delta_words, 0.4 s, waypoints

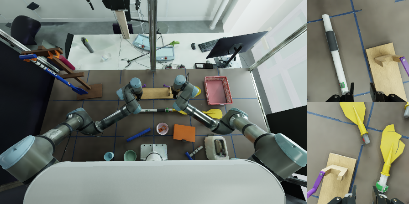R 189 1079 426, -1 100 0, 25 0 -97, 35. L -135 1081 407, 0 100 0, 22 0 98, 36. Camera 1276, -1 95 32, 100 1 0

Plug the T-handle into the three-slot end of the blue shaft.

R right 76 down 2 near 166 tipaway 1 ccw 2 tipright 2 open 1 L left 27 down 15 near 171 tipaway 2 cw 21 open 4
